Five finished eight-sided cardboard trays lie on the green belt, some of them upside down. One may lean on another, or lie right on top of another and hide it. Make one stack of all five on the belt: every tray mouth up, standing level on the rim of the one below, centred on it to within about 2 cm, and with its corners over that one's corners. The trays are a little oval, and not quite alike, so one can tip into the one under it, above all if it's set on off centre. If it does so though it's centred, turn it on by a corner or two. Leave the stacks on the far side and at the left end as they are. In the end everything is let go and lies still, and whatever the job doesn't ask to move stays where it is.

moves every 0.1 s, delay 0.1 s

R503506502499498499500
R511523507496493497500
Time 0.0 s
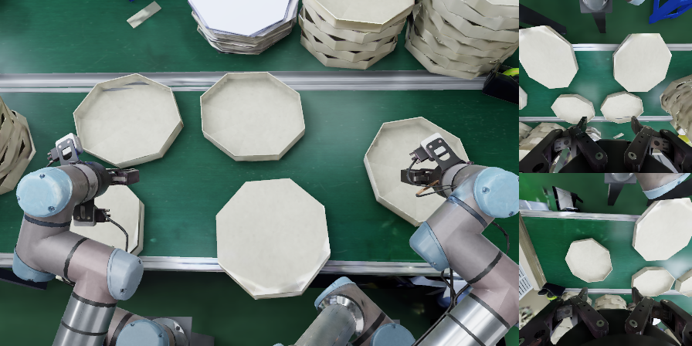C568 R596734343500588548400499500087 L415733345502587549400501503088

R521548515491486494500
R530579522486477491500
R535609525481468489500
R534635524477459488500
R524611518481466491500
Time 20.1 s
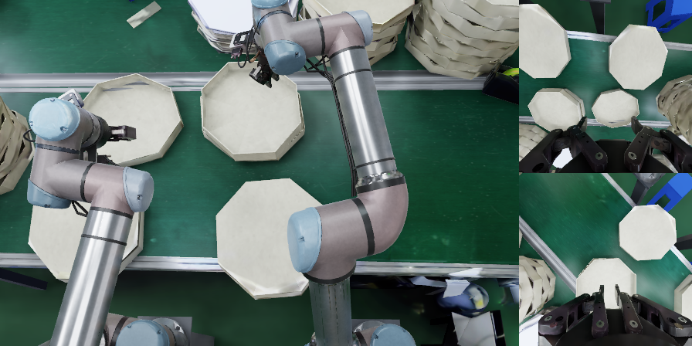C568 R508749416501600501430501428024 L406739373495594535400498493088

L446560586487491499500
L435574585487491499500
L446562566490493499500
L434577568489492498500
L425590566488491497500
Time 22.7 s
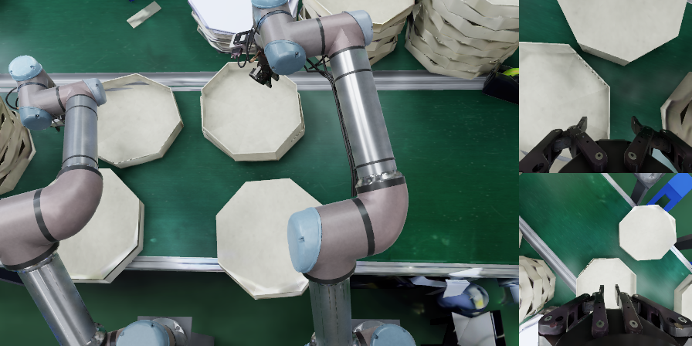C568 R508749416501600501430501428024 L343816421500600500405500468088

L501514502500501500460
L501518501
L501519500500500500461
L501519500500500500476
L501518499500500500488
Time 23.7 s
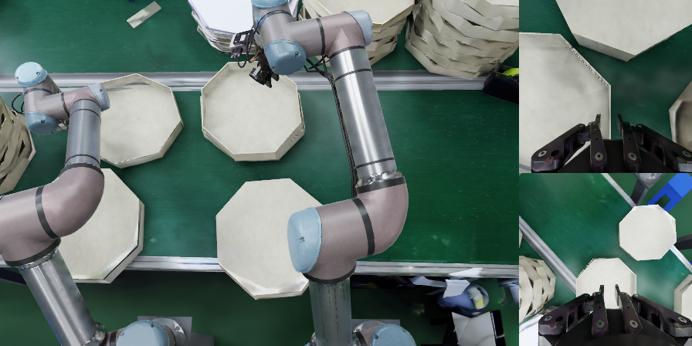C568 R508749416501600501430501428024 L343824422500600500405500468036

L501511499
L501510499
L501509499
L501509499
L501508499
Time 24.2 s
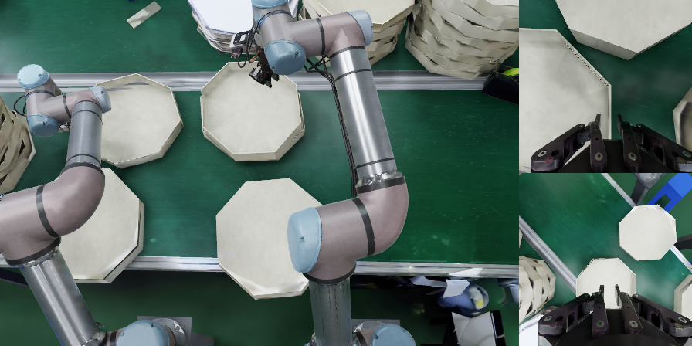C568 R508749416501600501430501428024 L343827422500600500405500468036

L501507499
L501507499
L501506499
L501506499
L501506499
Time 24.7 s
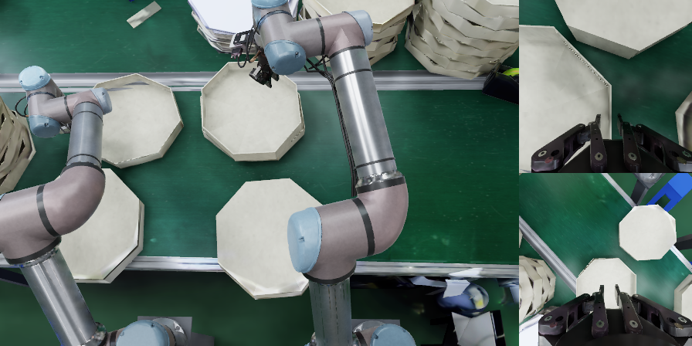C568 R508749416501600501430501428024 L343829422500600500405500468036

L501506499
L501506499
L501506499
L501506499
L501506499
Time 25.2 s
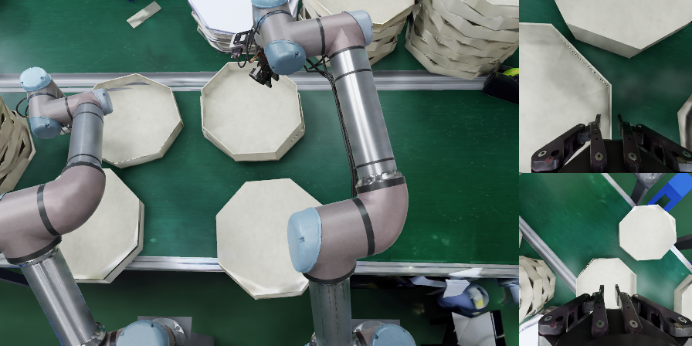C568 R508749416501600501430501428024 L343830422500600500405500468036

L501506499
L501505499500500500465
L501504499500500500464
L501503499500500500464
L501502499
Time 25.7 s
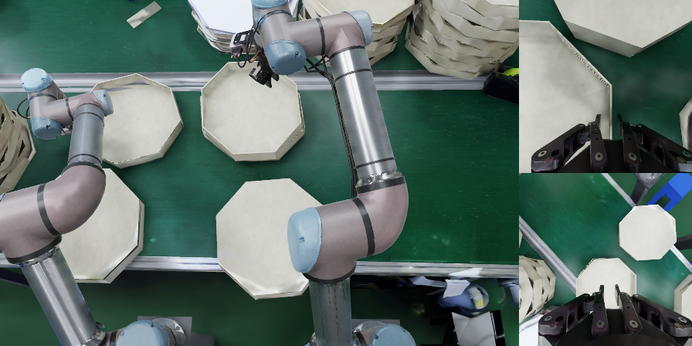C568 R508749416501600501430501428024 L343831422500600500405500468029

L501502499500500500478
L501501499500500500493
L501501499500500500495
L501501499500500500495
L501501499499500500495
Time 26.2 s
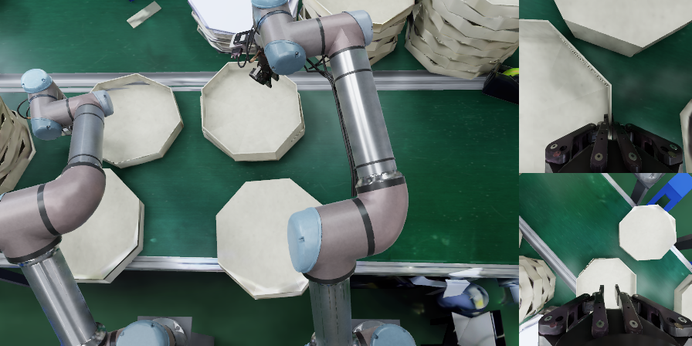C568 R508749416501600501430501428024 L343831422500600501405500468005

hold
hold
hold
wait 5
L501478499
L501455499
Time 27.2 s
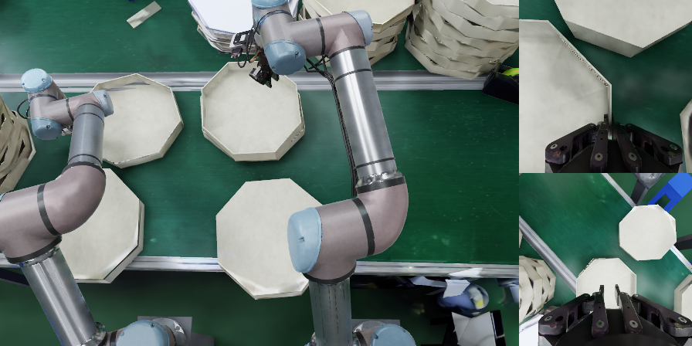C568 R508749416501600501430501428024 L343831422500600500405500468005

L510439490
L518427482
L527426474502500501496
L533427467
L537429464
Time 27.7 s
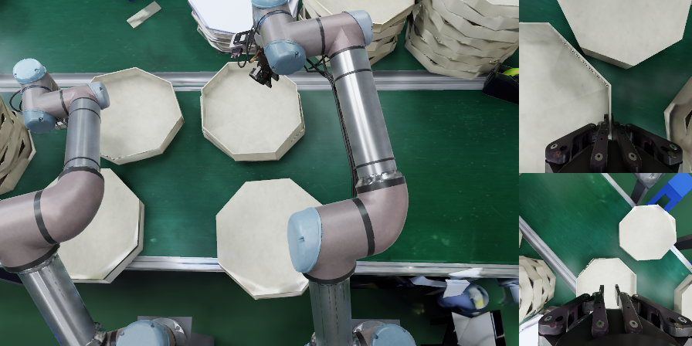C568 R508749416501600501430501428024 L347815418500600500405500468005

L538429462
L539430462
L539430461
L539430461
L539430461
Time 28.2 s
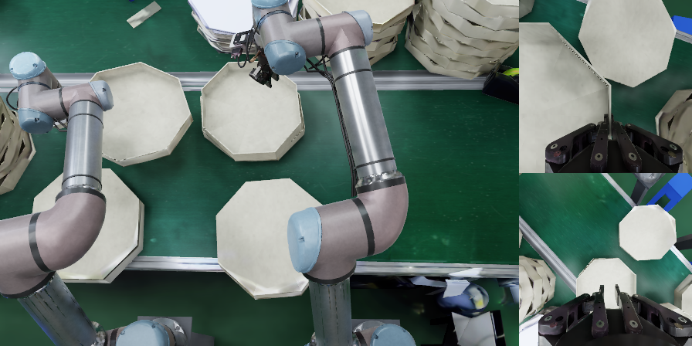C568 R508749416501600501430501428024 L358794408499600501405500468005

L529447470
L520463479
L511479488
L506489493
L503494497
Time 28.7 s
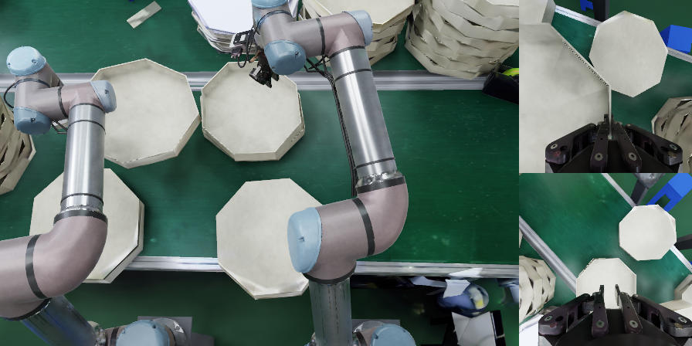C568 R508749416501600501430501428024 L367780400499600501405500468005

L501496498
hold
hold
hold
L499502501
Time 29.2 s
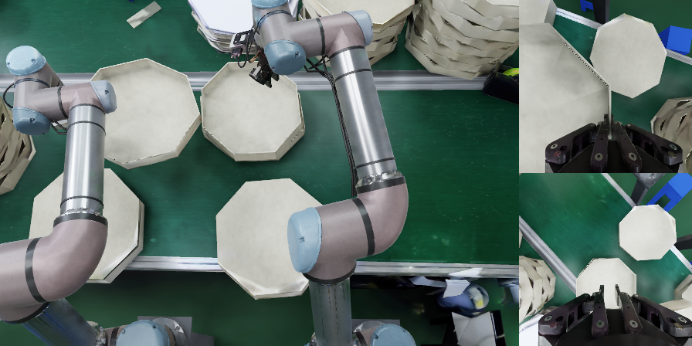C568 R508749416501600501430501428024 L367779399499600501405500468005

L499502501
L499502501
L499502501
L499502501
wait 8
L504500501
L513502504501498500496
L528506509501495500496
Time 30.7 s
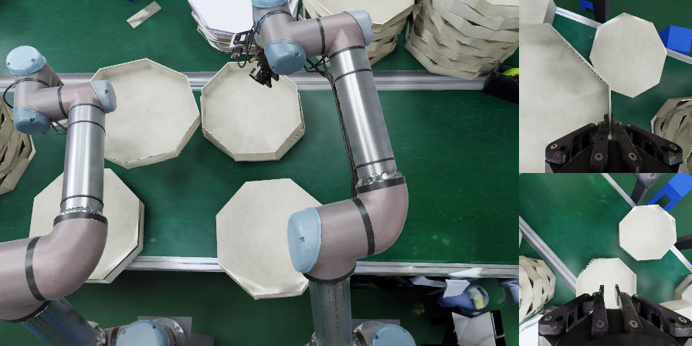C568 R508749416501600501430501428024 L367779399499600501405500468005

L547510514501492500496
L565515517501489500496
L583519520501487499496
L598522520501485499496
L611525517501483499496
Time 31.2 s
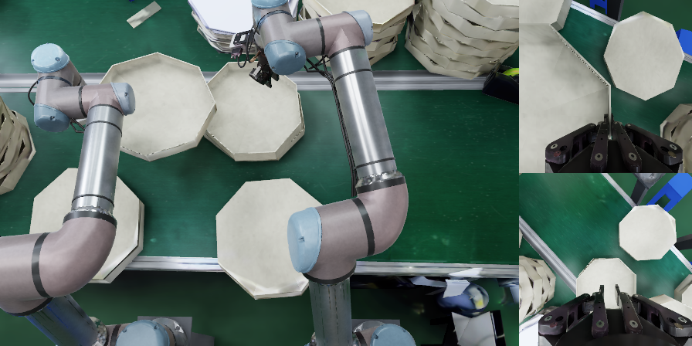C568 R508749416501600501430501428024 L382782404499600502408500460005

L621528513501481498496
L627530508500480498496
L599524503500484499496
L600524498500484499496
L600524493500484499496
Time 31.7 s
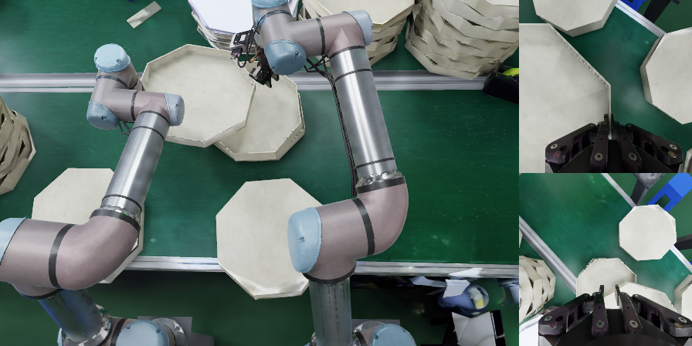C568 R508749416501600501430501428024 L415789410500600503417502444005

L605525489500483498496
L606525484499483498496
L600524481499484498496
L589522480499486499496
L573519481499488499496
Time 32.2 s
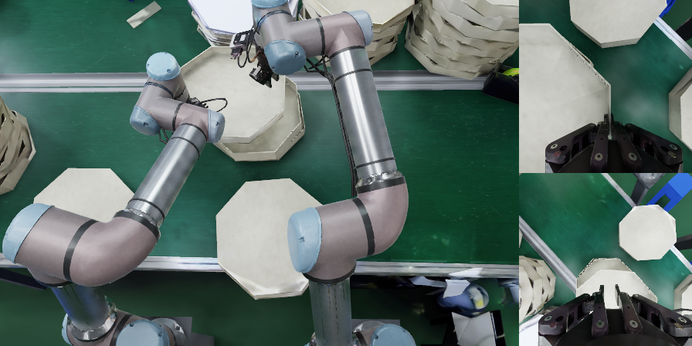C568 R508749416501600501430501428024 L446796408501600503428503430005

L554514485499491499496
L534510489500494500496
L520506493500497500496
L510504496
L505503497
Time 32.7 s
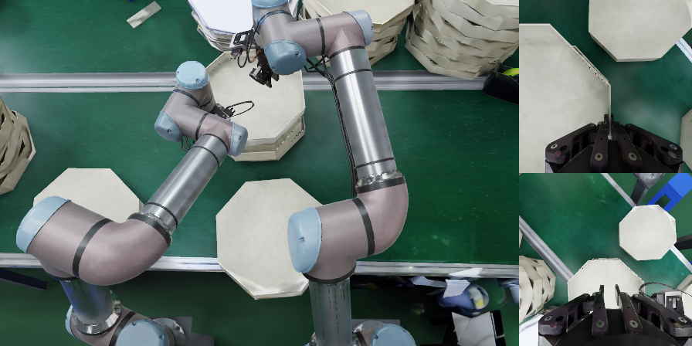C568 R508749416501600501430501428024 L461800404502600503435503424005

L502502498
L501502499
hold
hold
hold
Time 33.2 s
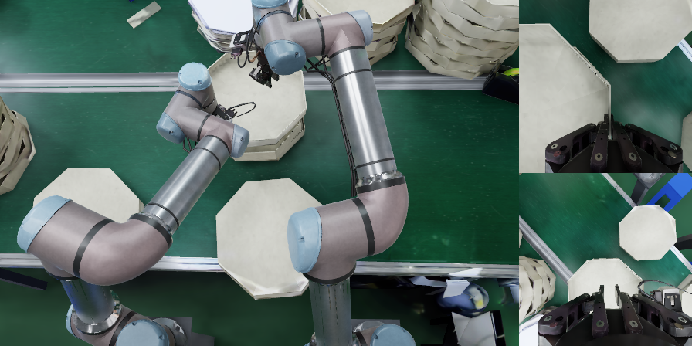C568 R508749416501600501430501428024 L462800404501600503435503424005

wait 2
L500502500
L500504500
L500506500
L500507500500500499496
L500508500
L500508500
L500507500
L499507501
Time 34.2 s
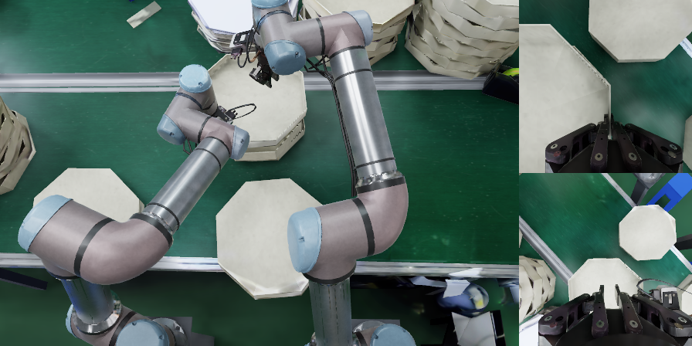C568 R508749416501600501430501428024 L462802404502600503435504424005

L499506501
L499506501
L499505500500500499496
L499505500
L499505500
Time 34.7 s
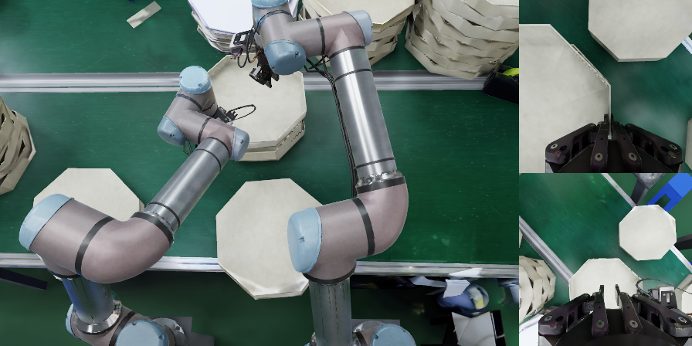C568 R508749416501600501430501428024 L462804404502600503435504424005

L499505500
L500505500
L500505500
L500505500501500499496
L499505500
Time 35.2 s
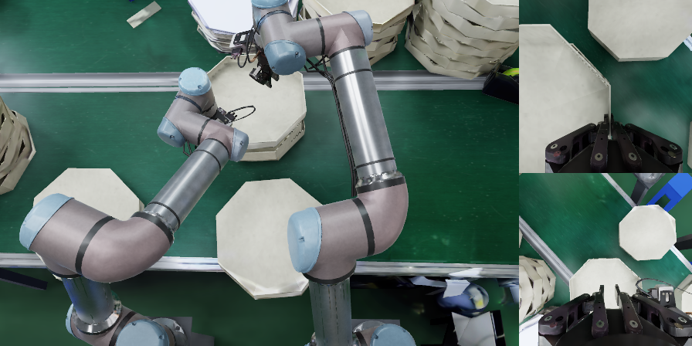C568 R508749416501600501430501428024 L462805404503600504435505424005

L499504500
L499503500500500500520
L499501501500500500520
L499501501500499500520
L499501501500499500520
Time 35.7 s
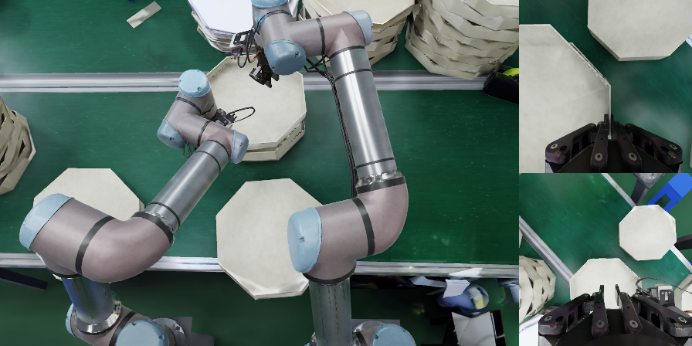C568 R508749416501600501430501428024 L462806404503600504435505424010

L500501501500500500509
L500500500
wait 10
L500476500
L500454500
L499441489500499500476
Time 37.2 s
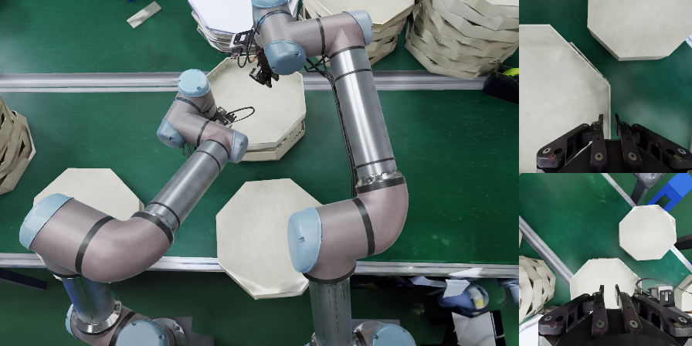C568 R508749416501600501430501428024 L462805404503600504435505424025

L498436478500499500476
L497437467500500500476
L496439460
L495441457500500500489
L495443454
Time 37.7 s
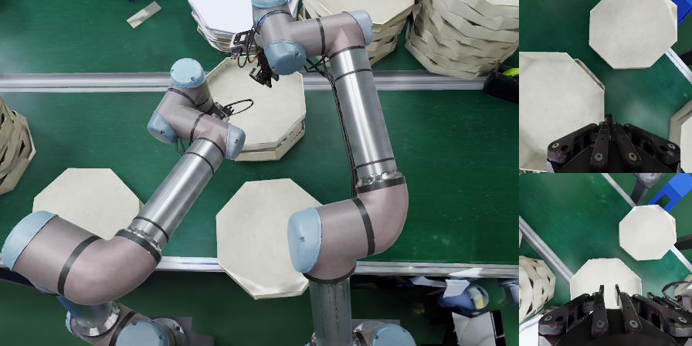C568 R508749416501600501430501428024 L461786398503600504435506424000

L495458465
L497472475
L498485486
L499494492
L499498496
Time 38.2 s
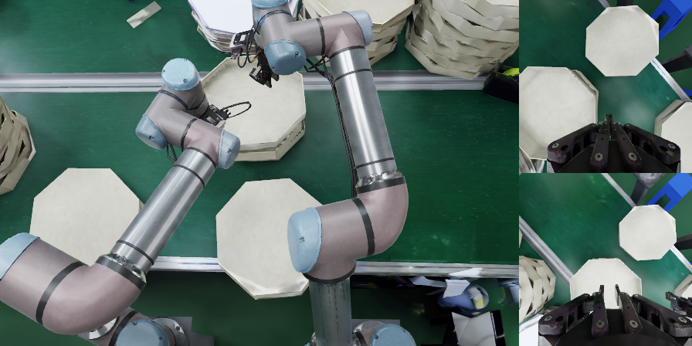C568 R508749416501600501430501428024 L461774388504600504435506424000

L499500498
hold
hold
R502501499
R509505498499503501500
R520512496497507502500
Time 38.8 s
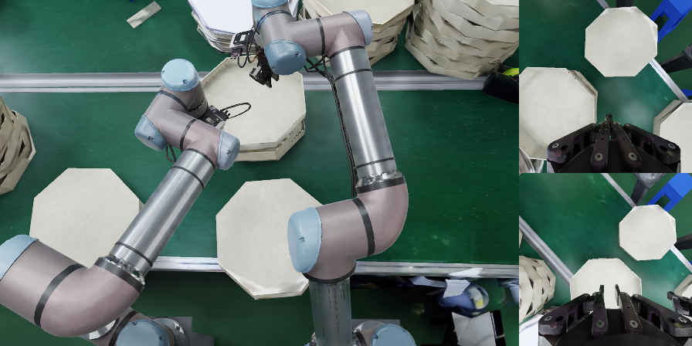C568 R508749416501600500430501428024 L460773387503600504435505424000

R533518493495513503500
R546527489493518505500
R558536483491524506500
R568543476489529507500
R576551467488533509500
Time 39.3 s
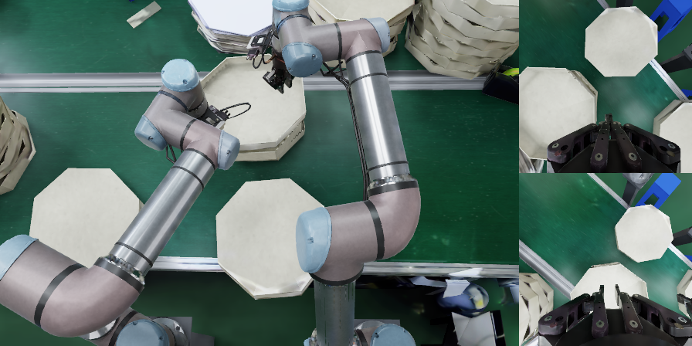C568 R519756414497600495421494439024 L461773387503600504435505424000

R581557456486537510500
R583562445485540511500
R581566434484543512500
R576569423483546512500
R568570414482547513500
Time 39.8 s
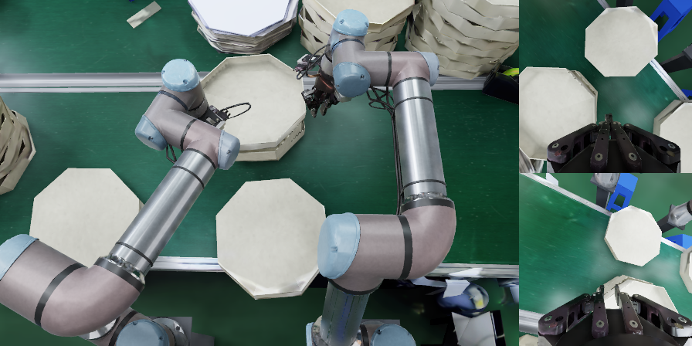C568 R543774402483597483405479476024 L461774387503600504435505424000

R549554431486537510500
R541554426486537511500
R533554421485538511500
R527558412484541513500
R519560406483544514500
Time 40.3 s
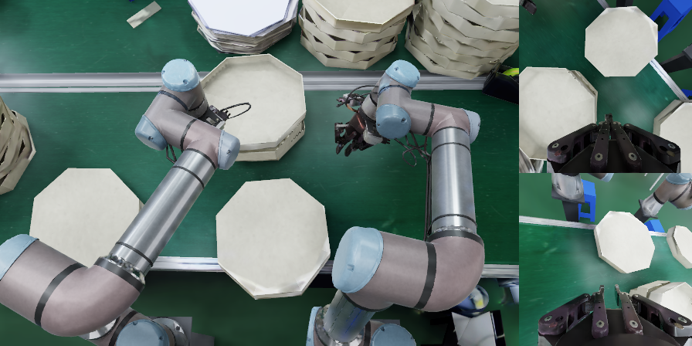C568 R560792379464591479408468521024 L461774387503600504435505424000

R509559404483544514500
R499555408483543514500
R490550414484540514500
R484545423486536513500
R480538433488532512500
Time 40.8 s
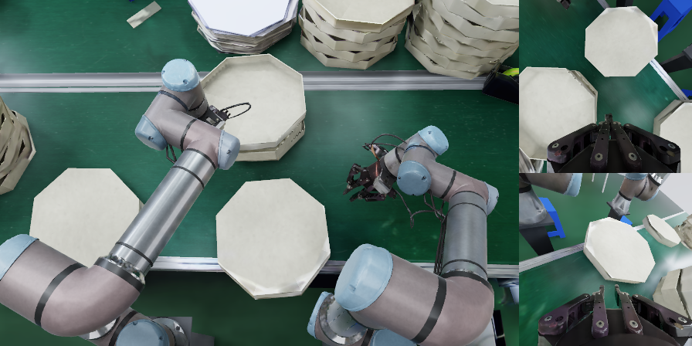C568 R564809352443581484432465564024 L461774387503600504435505424000

R480532444490527510500
R481525457492522508500
R485518469494516506500
R490511481496510504500
R494506489497506502500
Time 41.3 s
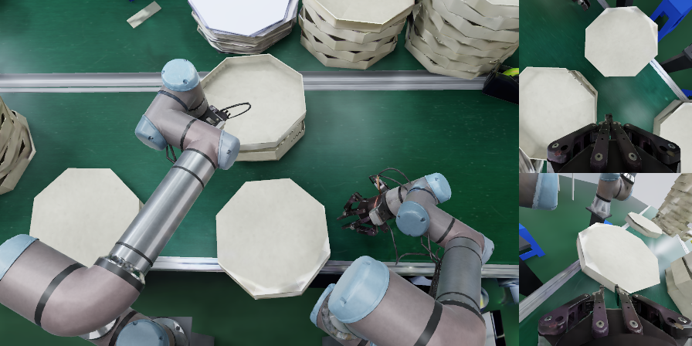C568 R559818335433574493455467583024 L461774387503600504435505424000

R497503495499503501500
R499501498
hold
L500503499
L501511496500502497500
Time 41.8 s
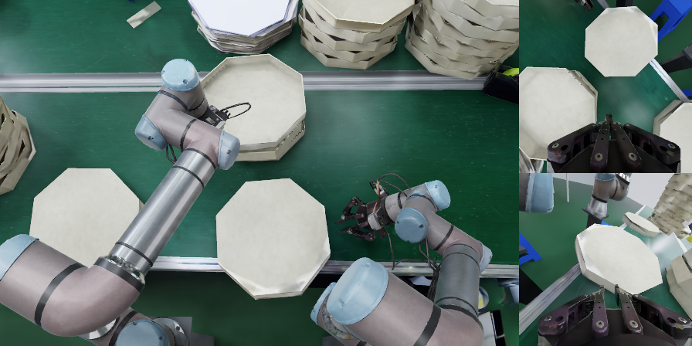C568 R558819333432573494458468585024 L461774387503600504435505424000

L501523491499504494500
L501538485499506490500
L501552477499508486500
L500563468500511482500
L499571458501513479500
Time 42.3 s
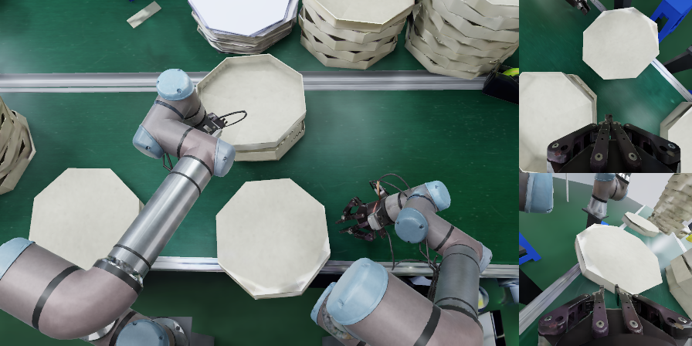C568 R558819333432573494459468585024 L461782384511599504432510427000

L497575448502515477500
L495574437503516475500
L493571428505517474500
L491564419507517473500
L490555412509517473500
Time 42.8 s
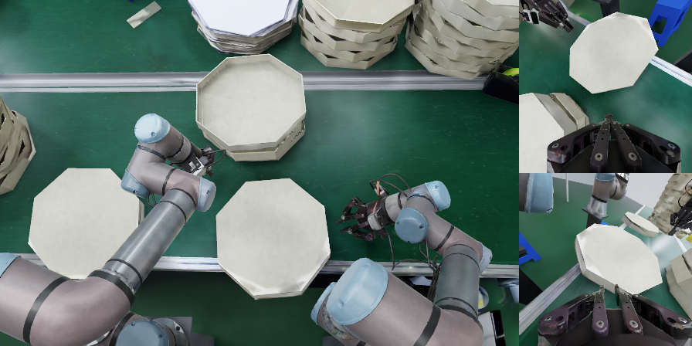C568 R558819333432573494459468585024 L461803369535594503427529439000

L490545408510516474500
L490535408511515475500
L491525411511514478500
L492517419511512481500
L493510432509510484500
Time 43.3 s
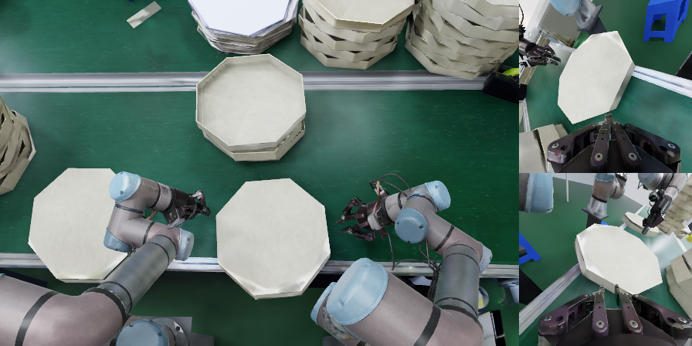C568 R558819333432573494459468585024 L459817343559581505429554455000

L495506448507507488500
L497503466505504492500
L498502480503502496500
L499501489
L500501494
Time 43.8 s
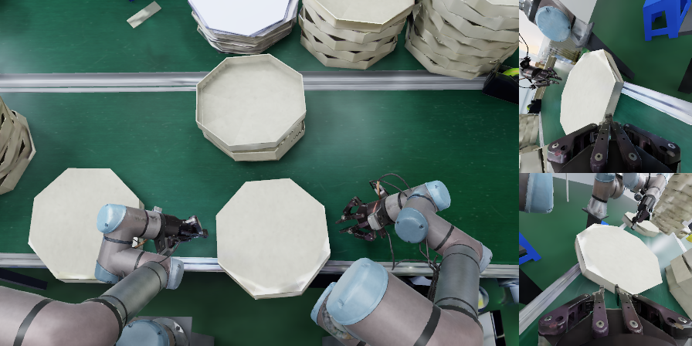C568 R558819333432573494459468585024 L458819328568573506433565465000

L500500497
L500500498
hold
hold
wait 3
R498505500500500500476 L502505500
